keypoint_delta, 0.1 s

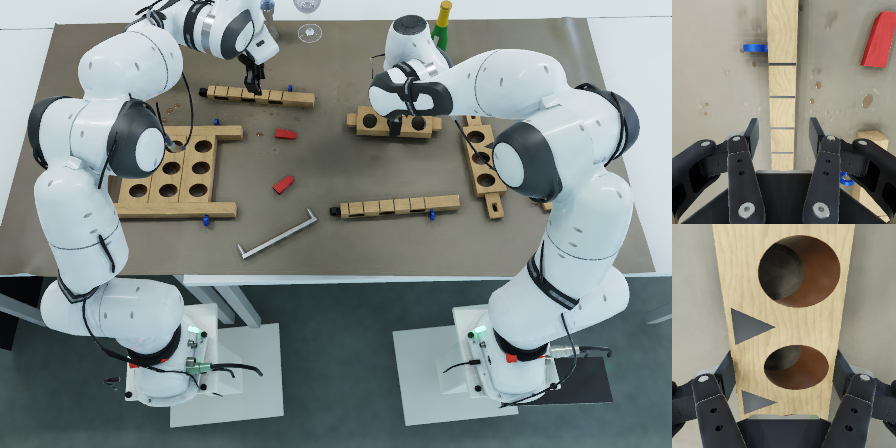R 135 1136 773, 0 100 0, -7 0 -100, 75. L -221 1089 866, 0 100 0, -10 0 -99, 52. Camera 1160, -1 92 39, 100 2 0

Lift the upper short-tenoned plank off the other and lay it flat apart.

R499502502499500461505501540 L500500500500500495500500504
